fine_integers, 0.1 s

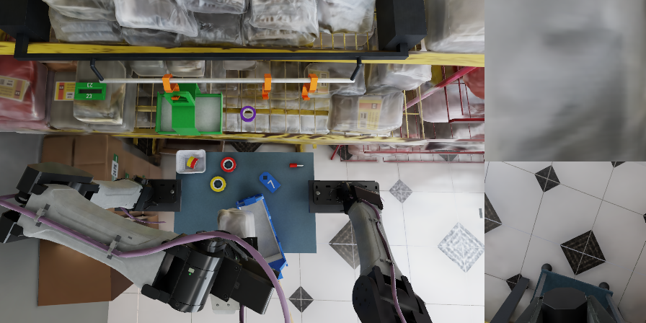R -483 -176 101, -25 -9 -96, -33 94 -1, 22. L -135 19 226, -18 -16 -97, -8 99 -14, 64. Camera 0 -4 775, 13 2 -99, 1 -100 -2
-48344,-17595,10098,4774,-28321,743,2230,-13516,1936,22631,997,-29439,2248,6440

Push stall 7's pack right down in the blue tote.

-48361,-17577,10084,4757,-28321,720,2000,-12472,-2168,22840,3815,-28770,3708,2347
